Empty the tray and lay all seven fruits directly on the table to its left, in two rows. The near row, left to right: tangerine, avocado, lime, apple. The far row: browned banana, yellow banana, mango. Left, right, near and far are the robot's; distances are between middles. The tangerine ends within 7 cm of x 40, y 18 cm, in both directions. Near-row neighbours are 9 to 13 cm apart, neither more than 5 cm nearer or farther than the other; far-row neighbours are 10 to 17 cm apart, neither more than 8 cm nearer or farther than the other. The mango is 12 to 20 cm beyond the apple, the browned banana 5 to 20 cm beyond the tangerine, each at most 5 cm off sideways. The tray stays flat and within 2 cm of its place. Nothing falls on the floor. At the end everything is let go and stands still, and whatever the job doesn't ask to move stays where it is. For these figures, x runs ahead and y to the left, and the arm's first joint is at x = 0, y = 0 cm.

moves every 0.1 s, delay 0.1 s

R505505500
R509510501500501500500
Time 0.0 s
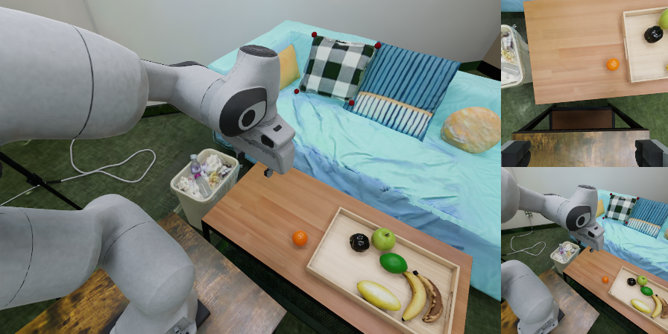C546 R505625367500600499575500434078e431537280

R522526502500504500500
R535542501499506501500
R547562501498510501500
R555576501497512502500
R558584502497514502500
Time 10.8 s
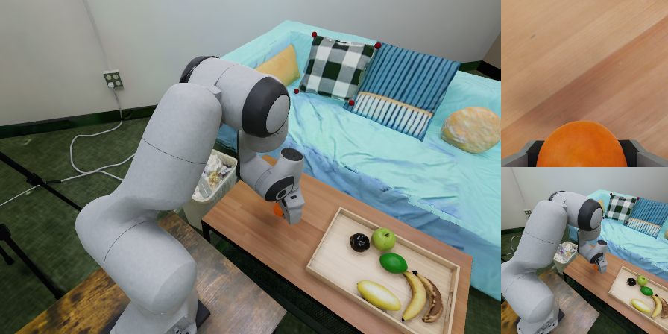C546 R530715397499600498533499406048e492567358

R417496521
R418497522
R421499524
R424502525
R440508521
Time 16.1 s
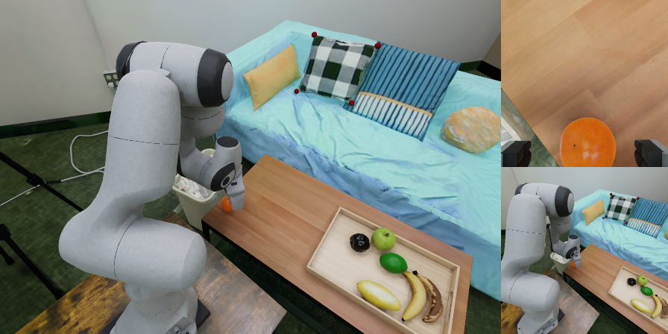C546 R489709408500600501532500405077e468562365

R583475464
R588489463499502501500
R588497465
R587502468
R587503473499501500500
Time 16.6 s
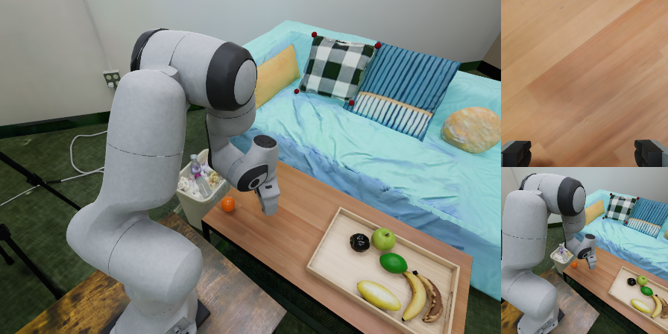C546 R517702395500600500529500404077e479554354

R589505476
R590507477499501500500
R592511477
R594514476499500500500
R595517475499500500500
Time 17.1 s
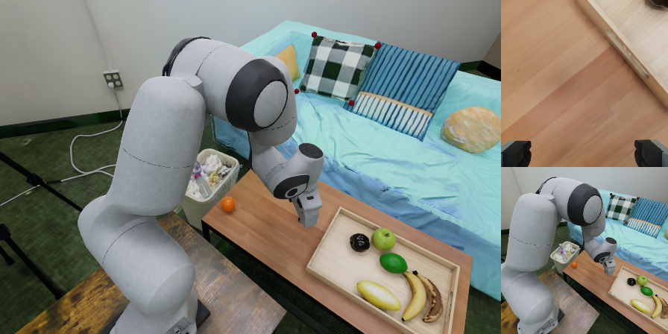C546 R547698383500600501526501404077e492556346

R596518474498501500500
R596518473
R597519473
R592520475
R587521477498500499500
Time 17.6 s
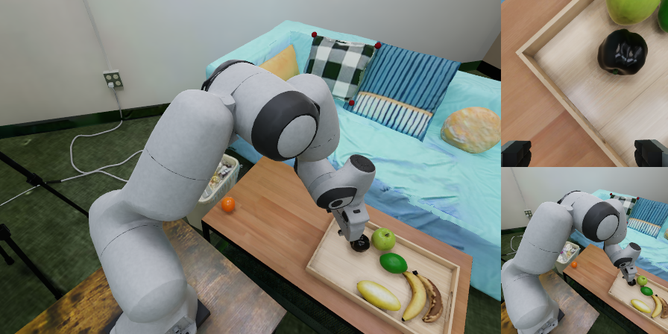C546 R582698371499600502524502403077e506565340

R569523483
R552524488
R533522494497498500500
R520519498497498500500
R513515499497498500500
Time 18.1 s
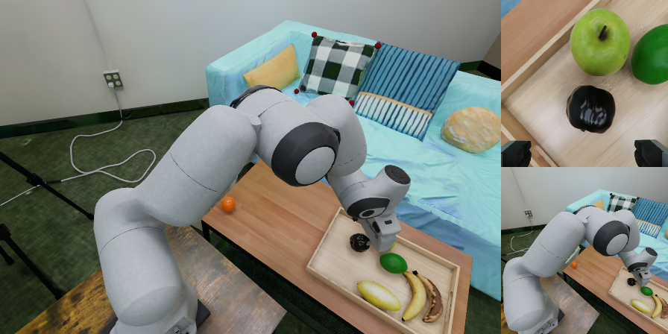C546 R598701366499600502523502403078e514573338

R511513498497498500500
R510511498497498500500
R510511498497499500500
R510511498
R508509497
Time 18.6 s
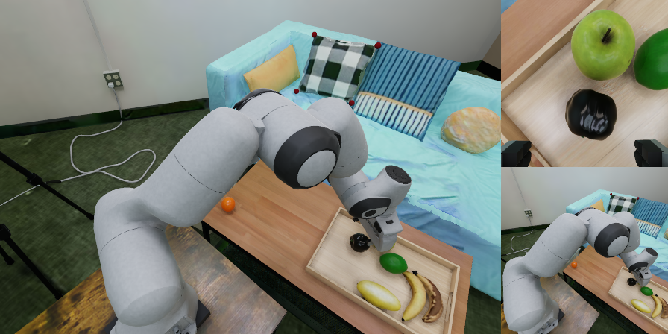C546 R599703366499600501525501403078e515575338

R505506498
R503502499
R500498500
R499496501
R498496501
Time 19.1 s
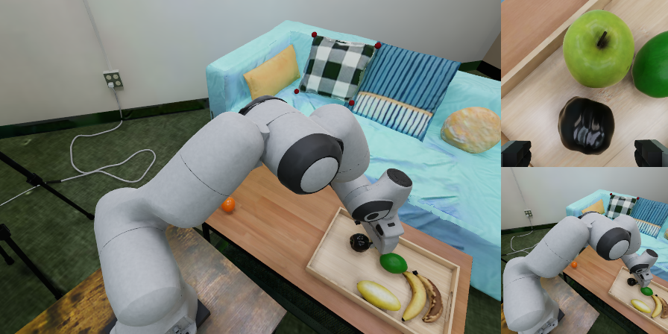C546 R602706366499600500524500403078e517579338

R497497500
R497497500
R497497500
R497497500
R497497500
R497497500
R497497500
R497498500
R497499500
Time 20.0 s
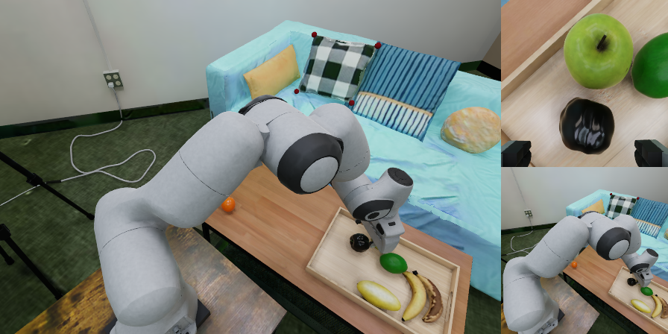C546 R602705366499600500524500403078e517578338

R496500499
R497500500
R498500500
hold
hold
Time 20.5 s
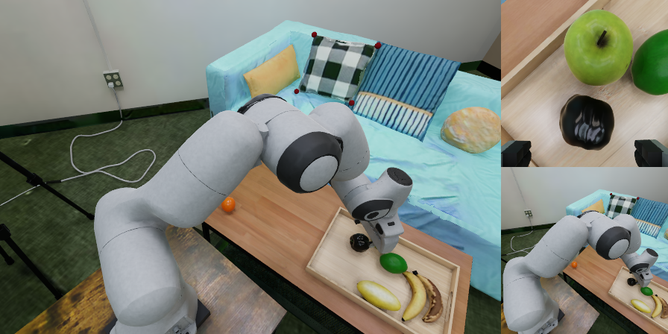C546 R601705366499600499524500403078e517579338

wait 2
R506509500
R512517501
R512532501
R512546501
R513551501
R514550502
R513540503
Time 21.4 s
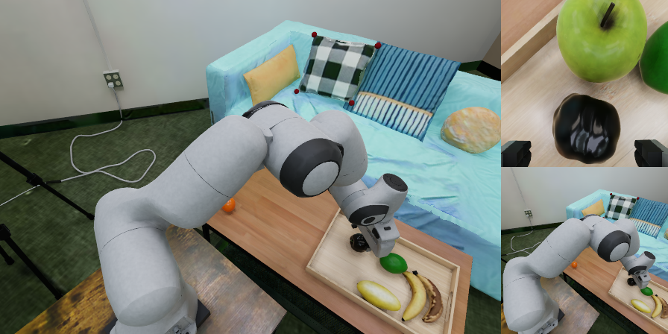C546 R600713365498600498524499403078e518583339

R513530503
R511518502502500498500
R509510501503500498500
R508506501503501498500
R506505500
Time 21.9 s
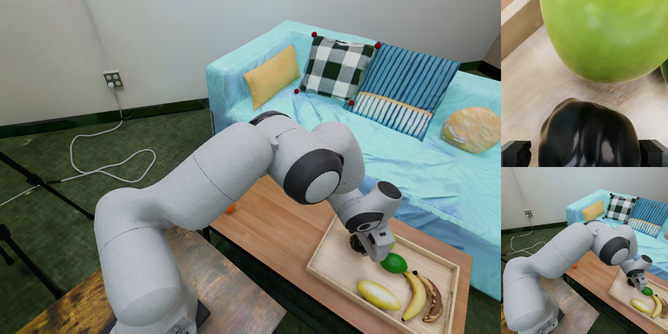C546 R600720365499600498525498403078e520588340

R505506499502500499495
R504506499502500500495
R504506499502500500494
R504506499502500500494
R504506499502500500495
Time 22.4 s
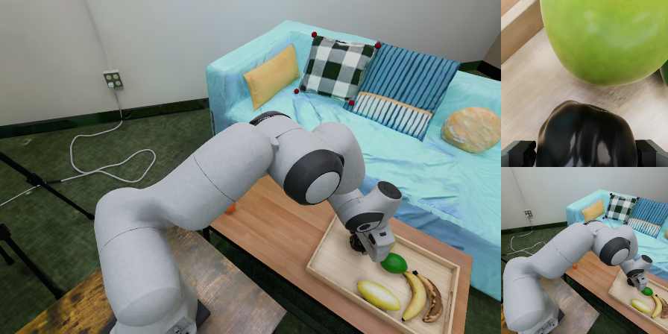C546 R601720365499600498524499403068e521588340

R504506499502500500494
R504506499501500500495
R504506500501500500494
R504505500501499499494
R504505500500499499495
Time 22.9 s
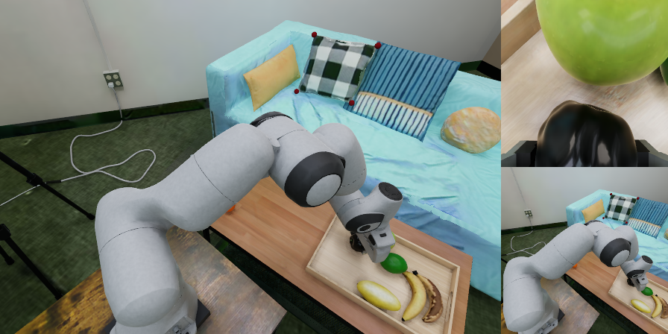C546 R601720365499600500524500403061e521588339

R504505500500499499495
R504504500500500499507
R504504500
R504504500
R504504500
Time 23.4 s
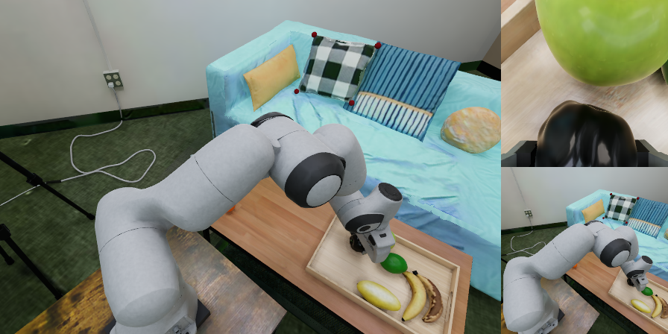C546 R601720365499600500524500403061e520587339

R504504500
R503504500
R503504500
R503504500
R503496500
R503488500
R495469502
R487449504
R459442510500499500500
R431440516
R406451520499498501500
R391462522
